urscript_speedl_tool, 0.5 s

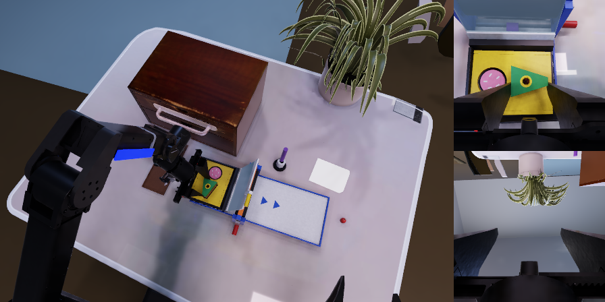R 236 495 -60, 29 18 94, -95 -4 30, 90. L -85 741 194, 51 82 -25, -34 -7 -94, 53. Camera 803, -2 92 39, 100 2 0

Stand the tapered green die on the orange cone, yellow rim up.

speedl(in_tool([0.000, 0.000, 0.000, 0.00, 0.00, 0.00]), a=5) # right
rq_move(0) # right
speedl(in_tool([-0.006, -0.002, 0.006, 0.01, 0.00, -0.03]), a=5) # left
rq_move(134) # left
